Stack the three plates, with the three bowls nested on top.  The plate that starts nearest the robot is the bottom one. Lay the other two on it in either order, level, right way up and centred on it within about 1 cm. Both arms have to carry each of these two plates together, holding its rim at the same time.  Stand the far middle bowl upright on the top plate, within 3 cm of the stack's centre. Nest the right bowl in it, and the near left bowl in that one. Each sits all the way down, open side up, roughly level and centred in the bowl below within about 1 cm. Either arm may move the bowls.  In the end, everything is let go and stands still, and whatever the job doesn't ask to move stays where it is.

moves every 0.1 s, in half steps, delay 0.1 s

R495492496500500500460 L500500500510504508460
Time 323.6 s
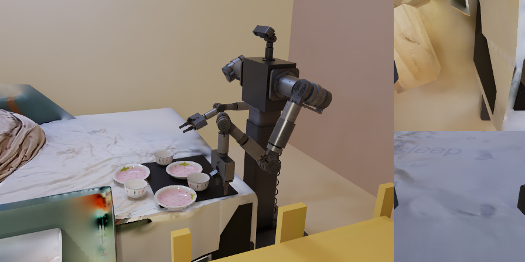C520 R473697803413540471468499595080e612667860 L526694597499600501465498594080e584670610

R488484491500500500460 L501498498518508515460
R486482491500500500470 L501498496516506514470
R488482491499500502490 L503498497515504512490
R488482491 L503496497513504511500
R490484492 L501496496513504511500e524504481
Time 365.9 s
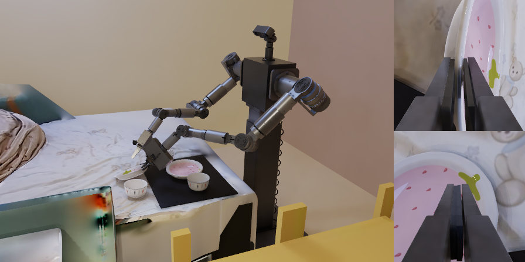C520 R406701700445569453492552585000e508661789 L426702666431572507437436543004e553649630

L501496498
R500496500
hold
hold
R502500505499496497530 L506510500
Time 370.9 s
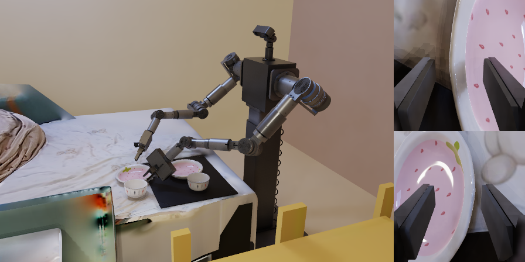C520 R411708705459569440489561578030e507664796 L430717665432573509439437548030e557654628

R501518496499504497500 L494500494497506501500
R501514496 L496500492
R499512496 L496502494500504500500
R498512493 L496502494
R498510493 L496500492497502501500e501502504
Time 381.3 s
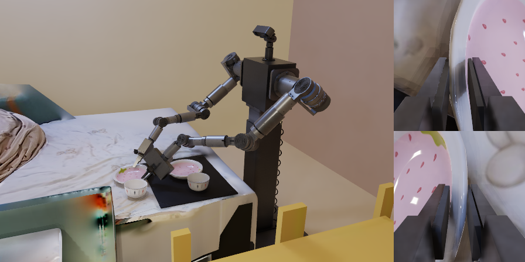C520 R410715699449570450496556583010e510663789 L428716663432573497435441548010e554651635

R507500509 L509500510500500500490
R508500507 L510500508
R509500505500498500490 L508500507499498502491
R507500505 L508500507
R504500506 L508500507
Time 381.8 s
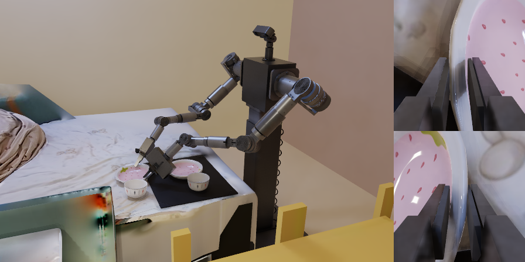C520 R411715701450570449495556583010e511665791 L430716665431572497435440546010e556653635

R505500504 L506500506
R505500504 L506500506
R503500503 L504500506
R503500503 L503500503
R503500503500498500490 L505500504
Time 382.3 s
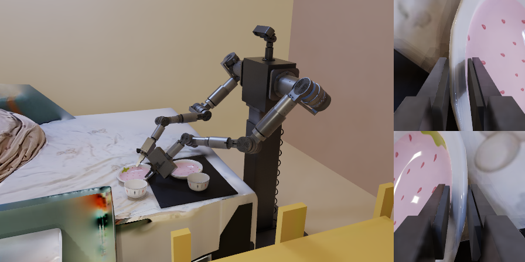C520 R413715702450570449495556583010e512666792 L431716666431573496434441547010e557655635

R503500503 L505500504
R503500503 L503500503
L502498505
R503498503 L505498504
R503498503 L505500504498500499491
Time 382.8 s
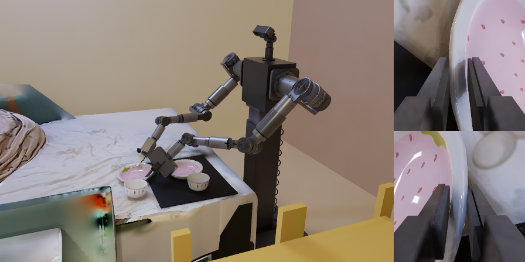C520 R414715702450570449495556582010e513667793 L432716667431573496434440546010e557655635

R503500503 L503500503
R504502501 L502500505
R504500501 L504500506
R504500501 L505500504
R501500503500498500490 L503500503
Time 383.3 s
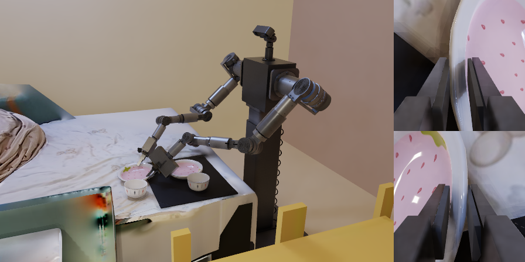C520 R414715703450570449494556582010e513668794 L433716668431573496434440546010e558656636

hold
hold
hold
hold
R500500500501498503516 L499498502500500500516
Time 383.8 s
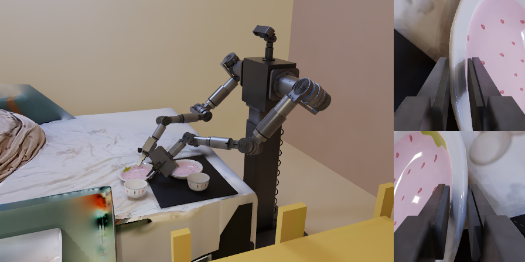C520 R414715703451570448494557582010e514668794 L433716668431573496434440546010e558656636

R500500500501498503516 L500500500500500500516
R500500500498502499510 L500500500502498501510
hold
hold
hold
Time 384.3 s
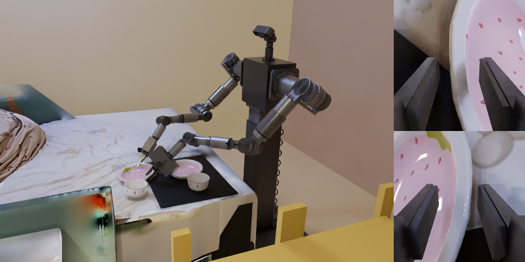C520 R414715703450569448492556583025e513668794 L433716668431572496435441548025e558656635

R498500499498498495500 L496500494504508501500
R496502499496494494500 L491502488504516501500
R493502502498494495500 L490502480502514501500
R493500502498496495500 L489500483502514501500
R492498499495496496500 L488500485504514501500
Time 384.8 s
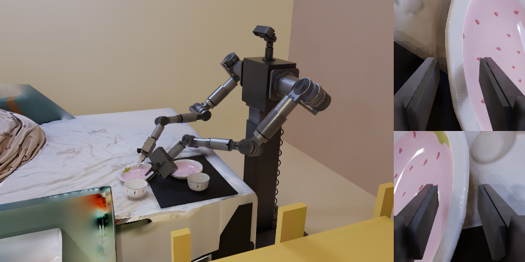C520 R414716703455570445491558581025e511667795 L432716668431572507442439554025e558656630

R494500500497496497500 L489500483503512503500
R496502501497496497500 L493500485501510503500e503500486
R494498498497496497500 L494500487502510501500e501498492
R496500501 L494500494503508499500
R496498501499498497500 L492500493502508501500
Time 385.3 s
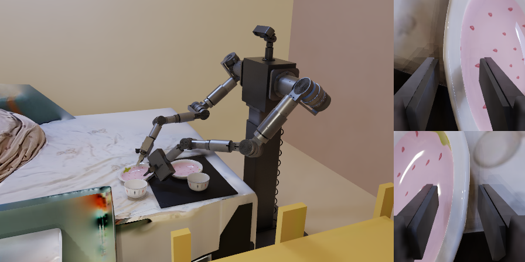C520 R413716702459570441489560579025e509665795 L430717665431571516449437559025e558654626

R497500501497496497500 L489498494501508503500
R496500501 L493500491502506501500
R496502501499498497500 L494500494502506501500
L496500494
L496500494500504500500
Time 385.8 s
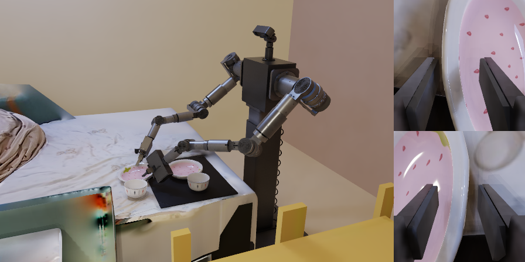C520 R412716702462570439488561578025e507663795 L428717664432570521453436561025e556652623

R498500499499498497500 L495500496502506501500
L494498494e497498501
R496498501 L496498494500504500500e499498504
R498500499499498497500 L496500499
L494500498502504501500
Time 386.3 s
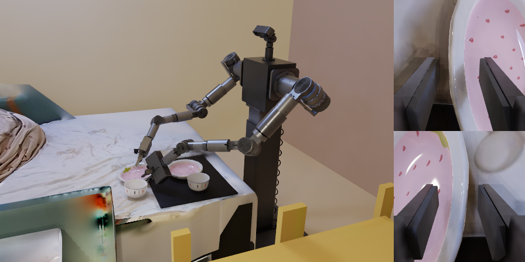C520 R412716702465570438488562577025e506662794 L428717663432570524456436563025e556650623

R496498499498500499500 L494500498502506501500
R498500499498498499500 L495498496
R498500499 L496498494502504501500
R498500499499498497500 L495500496
R498500499 L495498496500504500500
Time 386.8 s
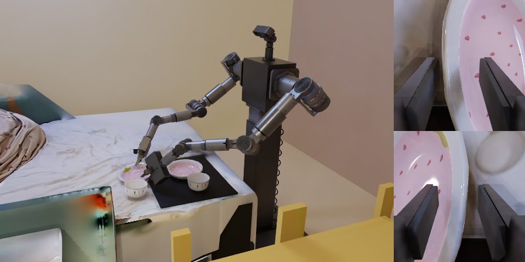C520 R412716702467570437487563576025e505661794 L426717663433569528460435564025e554648622

hold
L496496499
hold
hold
hold
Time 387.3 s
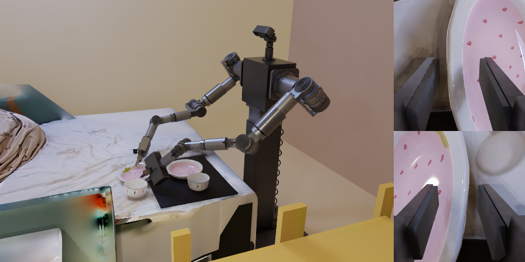C520 R411716702467570437487563576025e504660794 L426717662434569529461435565025e553647622

hold
R498500499498500499494 L498500499502498501494
R496500499500500500494 L496500499502498501494
R496500501 L496502499
R494498498 L497502497
hold
R501500498500500500491 L498498499500500500491
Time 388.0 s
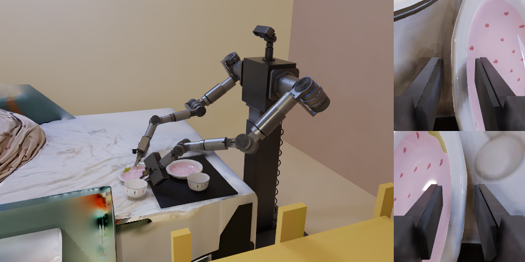C520 R410716702467570437488563576020e503659794 L425717661433569529460434564020e553647622

R501500498500500500491 L499498502500500500491
R500500500500500500489 L499500502500500500489
R500500500500500500490 L500500500500500500490
R503500499500500500491 L500500500498502499491
R501500498500500500495 L500500500498502499495
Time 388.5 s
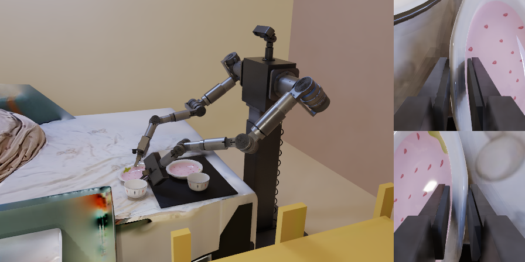C520 R410716702467570437488564576010e503659794 L425717661433569529460434564009e553646622

R500502500500500500495 L500498500500500500495
R500500500499498502495 L499500502500500500495
hold
hold
hold
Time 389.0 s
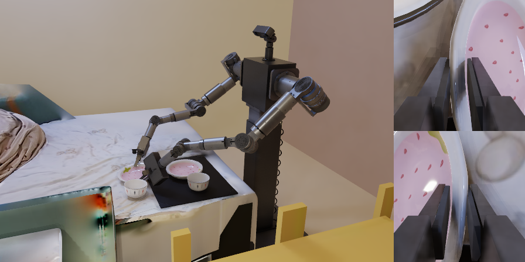C520 R410716702467569436488564576010e503659794 L425717661434569529459434564009e552646622

hold
R502494501 L502492501
R502488501 L501486503
R502484501 L501484503
R501484503 L502484501
R501490503 L502490501
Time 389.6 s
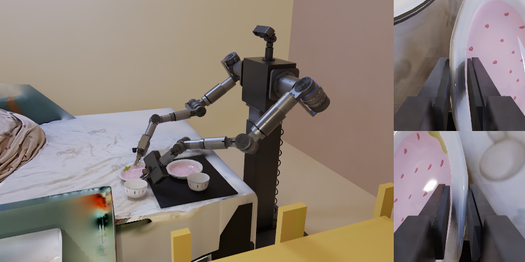C520 R411713702467569436488564576010e504660794 L425714662434569529459435564009e553646621

hold
hold
hold
R506490500 L506490500
R510480502 L511480500
R513476500 L513476500
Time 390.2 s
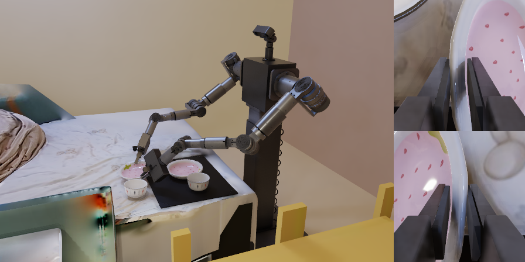C520 R412711702467569436488564576010e504661795 L427712662434569529459435564009e554647619

R513478500 L512480502
R512478502 L512478502
R512476502 L515476501
R512476502 L515476501e515516493
R512480502 L513480500e513516498
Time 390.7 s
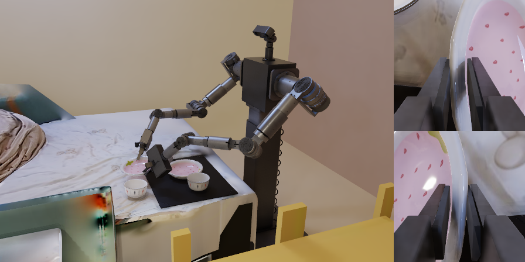C520 R415705703467569436488564576010e506663797 L430705662434569529459435564009e557649615

R515480501 L514480503
R516480502 L518480502
R516480502 L518480502
R515484501 L516484504
R516488502500498500491 L520488503499498502491
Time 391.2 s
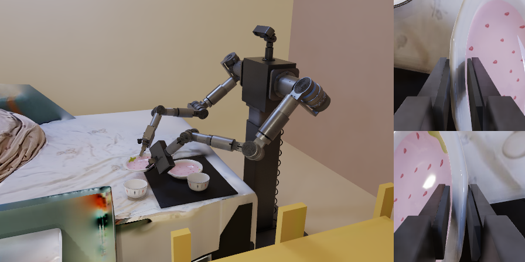C520 R419700703467569436488564576010e508665798 L434701663434569529459435564009e560653613

R521490501 L525490503e523528502
R523490502500498500491 L528492506500498500491
R518492502 L523494506
R518496502499496502491 L523498506500496500491
R523500502 L526498505
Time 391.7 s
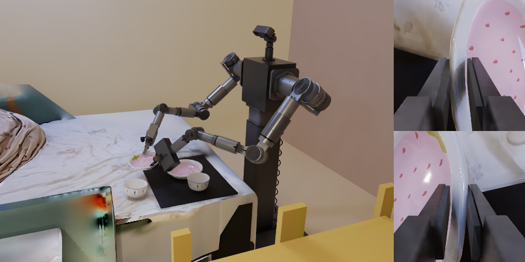C520 R424697704468569435485564575010e510667799 L440698664432569526458435563009e565658613

R523500502498496499491 L530500506501496503491
R521500501 L526500505
R520500503499498502491 L528502506500498500491
R522500504 L528502504498496499491
R523500502500496500491 L530502506
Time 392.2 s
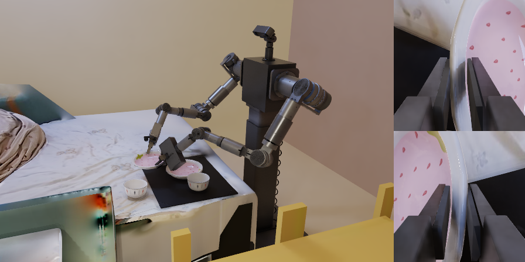C520 R430697704469568434482564574009e513670801 L447697665431568524457435563009e571663613

R521500501 L525502507
R518500502499496502491 L526502505500498500491e524526515
R523500502 L528500504499496502491e527528518
R525502503500496500491 L530500511
R520502503 L525502507500496500491
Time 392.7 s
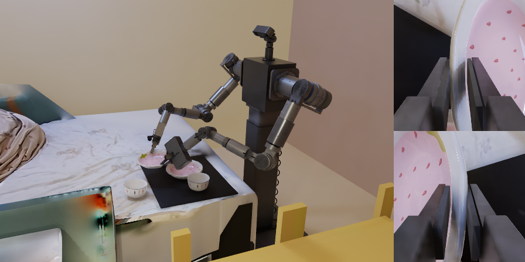C520 R435697705471568432480565574009e516672803 L454697666430568521456435561009e576668615

R518500502498498499491 L526502505
R523500502497496501491 L527500508502496501491
R523500502 L528502506
R520502503500498500491 L527502508500496500491
R521500501500496500491 L526502505e524522521
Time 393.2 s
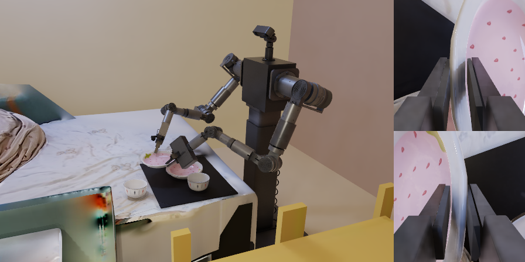C520 R441697705473567431477565572009e519675805 L460697667429568519454435561009e581672617

R523500502 L527500508500496500491e528524523
R523500502499496502491 L531502509
R521500501 L525502507502498501491
R521502501 L526502505500496500491
R523502502500496500491 L528502506
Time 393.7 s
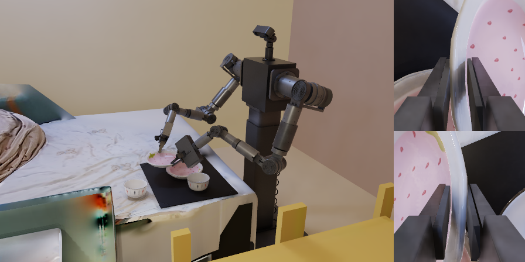C520 R446697706474567430474565571009e522677807 L467697668428567516453435560009e587677620

R523500502 L529502508502496501491e530520524
R519500500499496502491 L526502505e530520528
R521502501 L526504510500498500491
R525504503500496500491 L527504508499496502491
R525504503 L531506509
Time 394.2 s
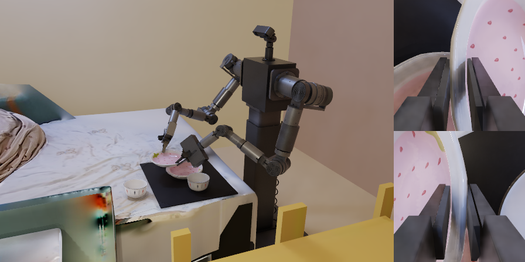C520 R451697706476566429471565570009e525678809 L474697669427566514452435558009e593681625

R520502503498498499491 L527506508
R521502501 L526506505500498500491
R523506502500498500491 L528504506e530516528
R525506501500496500491 L530506506500496500491e533516531
R521504501 L525506507
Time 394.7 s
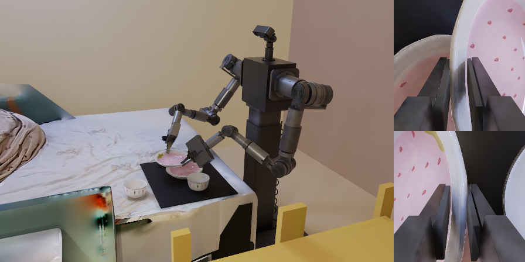C520 R457698707478566428470565569009e528680811 L481698670426566511451435558009e600684628

R521504501499498502491 L525508507
R523506502499498502491 L528506506500496500491
R525506503500496500491 L530508506e533512527
R521506501 L526508510
R518506502 L525508507503498499491
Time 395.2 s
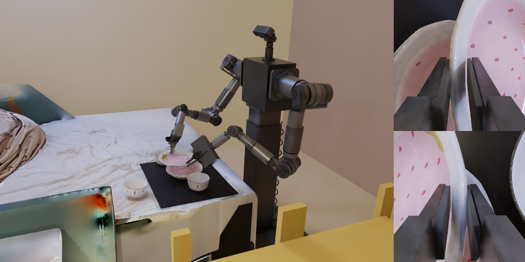C520 R463699707479566428468565568009e532682813 L487700672426566510449435557009e607686633

R519504500497498501491 L524506504
R519504500 L521506506500498500491
R516506502500498500491 L519506505e525508524
R516506502 L517506506500498500491e527506527
R510502502 L511504504
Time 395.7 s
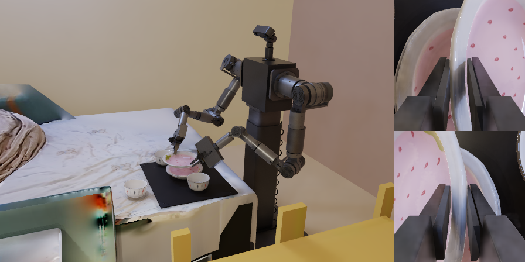C520 R467700708480565427466566567009e535683814 L492700672425566508449435556009e613688636

R508504501 L509506503
R509506499500498500491 L510508502
R509508499 L511510504500498500491
R506508500 L509510503e518504515
R508506501 L509508503
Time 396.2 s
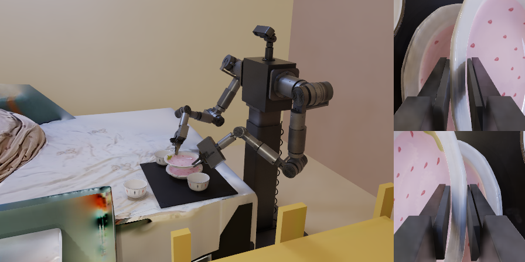C520 R469701708480565427465565567009e536684815 L494702673425565507448435555009e616689638

R508506501 L510508502
R506506500 L508506503
R504504499498498499491 L506504502
R503502499 L502504501
R500506500 L500506500
